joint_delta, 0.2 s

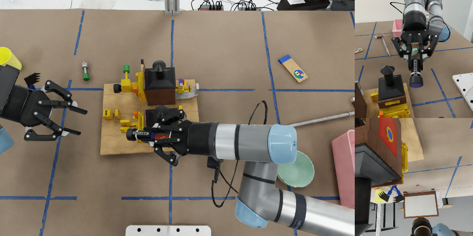R joints 22 -62 97 -12 101 195, 341 49 256, 16 92 -35, -98 19 6, 25. L joints -48 -103 -102 -173 -143 -6, 365 209 286, -12 -81 -58, -99 17 -2, 50. Camera 187 -18 796, 35 -1 -94, 0 -100 1

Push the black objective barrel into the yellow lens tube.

R491563425578481455476 L500500500500500500499
